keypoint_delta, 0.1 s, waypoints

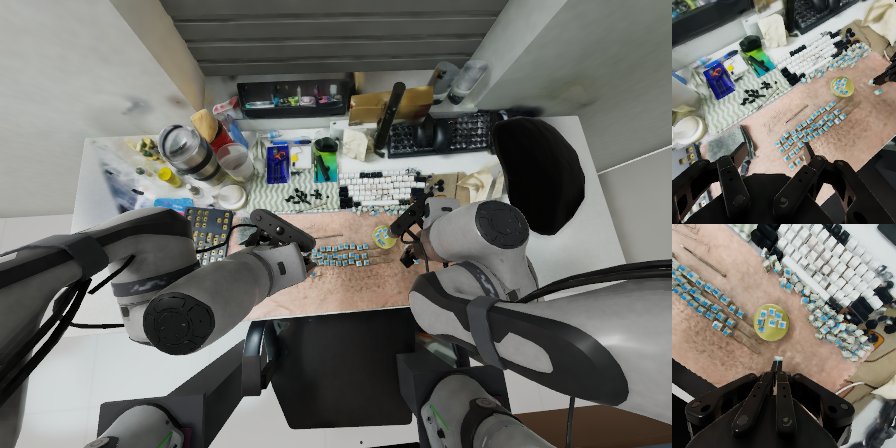R 231 654 74, 0 100 2, 74 -1 67, 4. L -80 592 73, 22 91 34, 86 -1 -52, 88. Camera 714, 4 98 21, 100 -4 0

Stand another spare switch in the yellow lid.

R472502519503500498497500490 L500501499504499497498499504
